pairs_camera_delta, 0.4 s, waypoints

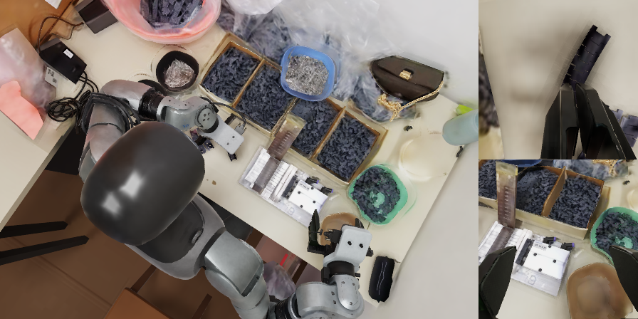R 202 124 652, 15 -70 69, 97 22 2, 82. L -40 -47 846, 30 36 88, -64 77 -9, 3. Camera 848, 0 -14 -99

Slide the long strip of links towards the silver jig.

R: position x=+0 y=+0 z=+0 | L: position x=+1 y=+8 z=+3 rotation rx=-0.8 ry=-1.0 rz=+0.1 grip=-1
